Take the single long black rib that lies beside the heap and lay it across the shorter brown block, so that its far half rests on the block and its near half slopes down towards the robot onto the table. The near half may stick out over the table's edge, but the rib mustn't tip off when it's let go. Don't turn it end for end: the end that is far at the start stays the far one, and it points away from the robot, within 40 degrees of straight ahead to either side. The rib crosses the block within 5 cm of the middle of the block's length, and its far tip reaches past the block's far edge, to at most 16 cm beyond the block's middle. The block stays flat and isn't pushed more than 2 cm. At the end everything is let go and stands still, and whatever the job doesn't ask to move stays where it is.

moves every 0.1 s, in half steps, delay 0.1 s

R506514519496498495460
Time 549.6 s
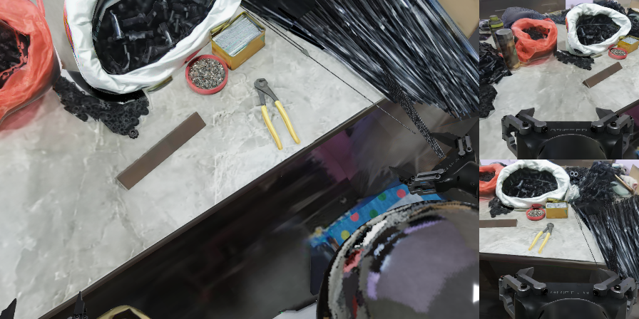C567 R576749363449558563578500563102e630709229 L423745298490557582599501511102e479699160

R510526537492496493460
R519544567488490489460
R525560584483488484460e596506647
R528564595484488483460e616466669
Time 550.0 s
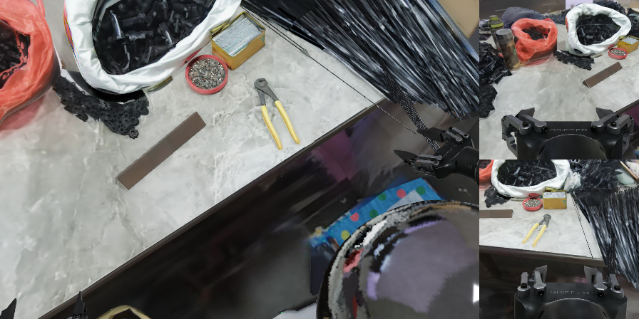C567 R579757374450567555574500567049e641710246 L423745298490557582599501511102e479699160

R529568593483488482470
R530574591481488481486
R528574592483488482500e552438673
R514572576488492484500e525454639
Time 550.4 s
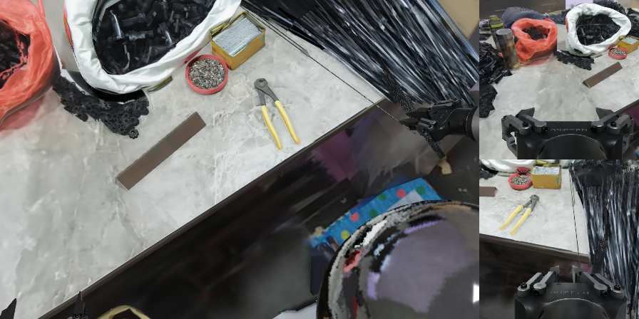C567 R583770392454578542568501573020e656702277 L423745298490557582599501511102e479699160

R504570561492496489500
R489554533496498495500
R489536524e497490544
R492516511e504482527
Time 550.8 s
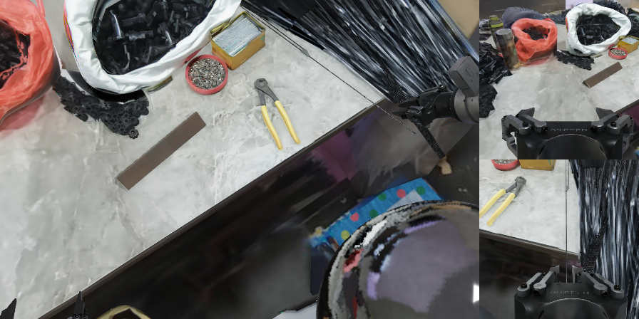C567 R582781400457581539567500574020e657699294 L423745298490557582599501511102e479699160

R503508504
hold
hold
hold
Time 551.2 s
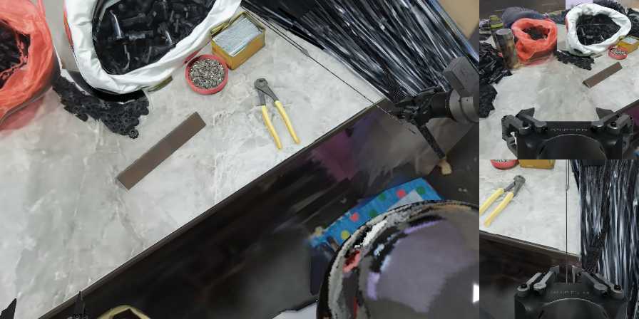C567 R582782401457582539567500574020e657698298 L423745298490557582599501511102e479699160

hold
R495514509
R489528517
R483536518e487508532
R480536516e488506535
R488530514
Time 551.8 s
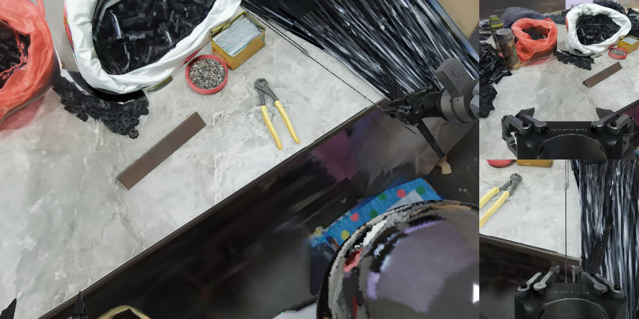C567 R579788404457582539567500574020e655700300 L423745298490557582599501511102e479699160

R490522510
R491514504
R495508502e504484518
R497504501500500500479e507480517
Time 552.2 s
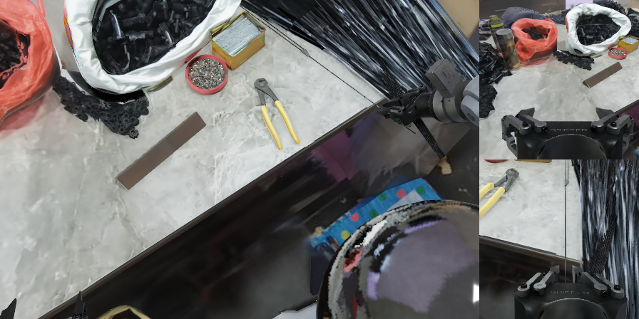C567 R577791405457582539567500574016e654700304 L423745298490557582599501511102e479699160

R504502502499498497479
R500500500500498500488
hold
hold
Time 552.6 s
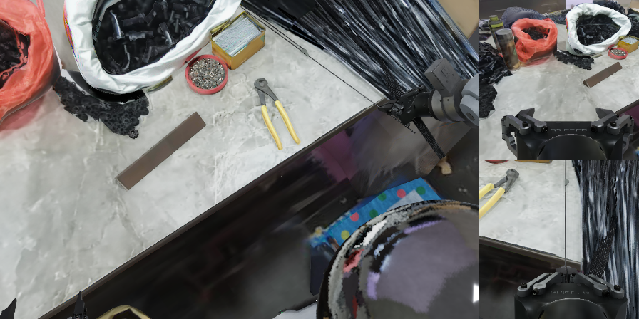C567 R577791406457582539567499575002e655699305 L423745298490557582599501511102e479699160

R500502496
R500502496
hold
hold
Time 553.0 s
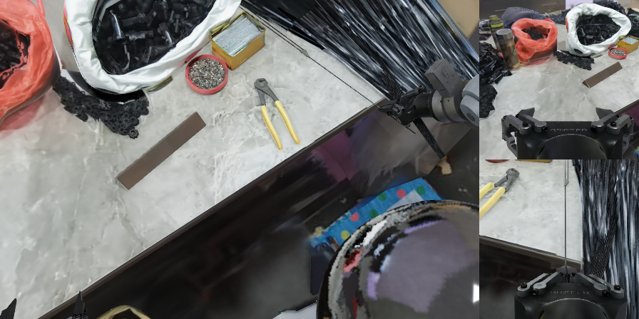C567 R578791406457582539566500575003e655698305 L423745298490557582599501511102e479699160

hold
R498482499
R498464499
R504444497
R510436494e528426511
R506460497e520442513
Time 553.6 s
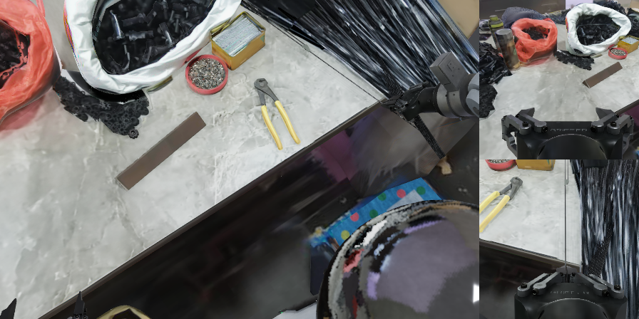C567 R578782405456581538567501574003e657693305 L423745298490557582599501511102e479699160

R504486500
R498504495
hold
hold
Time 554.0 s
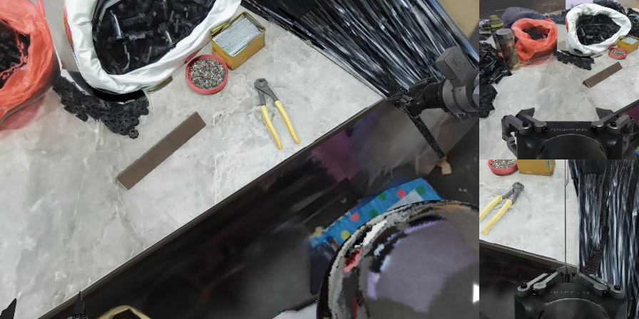C567 R579780405457582538566500575003e660685306 L423745298490557582599501511102e479699160

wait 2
R515498485
R530496473503500504498
R554496454504500505498
R562500445503500504498e527404476
R549506451e515460463
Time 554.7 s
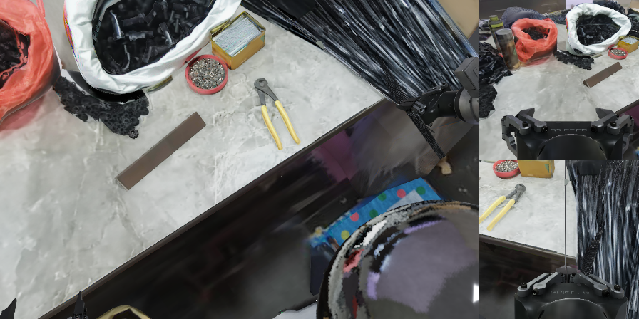C567 R587778398454579541567500575003e664676300 L423745298490557582599501511102e479699160

R556500442504500502498
R573492432508502507498
R555498407504504509498
R521496402505500507498
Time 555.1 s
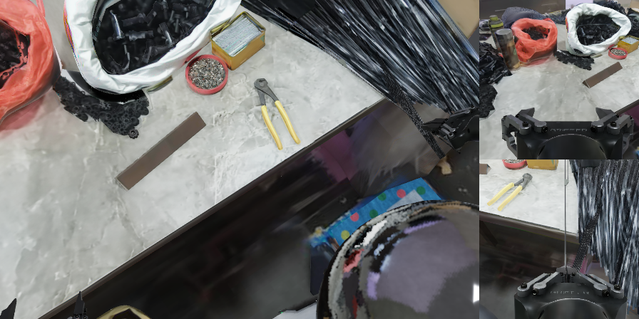C567 R598778384452576544567499575003e666676283 L423745298490557582599501511102e479699160

R460498410503496506498
R425504423
R399504430499494502498
R397508429497494501498
